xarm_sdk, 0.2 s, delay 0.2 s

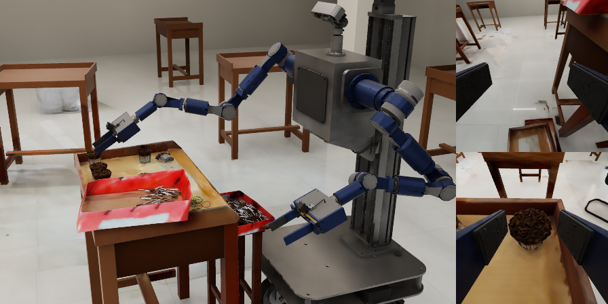R 797 -378 72, 84 2 -54, 1 -100 -1, 57. L 386 408 28, 93 2 -37, 0 -100 -4, 86. Camera 984 1616 759, -32 -88 -34, -94 34 0
right.set_servo_cartesian([796.9, -377.6, 71.8, -179.3, -57.5, 0.3])
right.set_gripper_position(564)
left.set_servo_cartesian([386.1, 407.7, 27.7, -173.7, -68.2, -5.7])
left.set_gripper_position(850)

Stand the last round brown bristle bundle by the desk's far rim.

right.set_servo_cartesian([786.8, -379.2, 77.1, -180.3, -57.5, 1.1])
right.set_gripper_position(616)
left.set_servo_cartesian([386.1, 407.7, 27.8, -173.6, -68.1, -5.8])
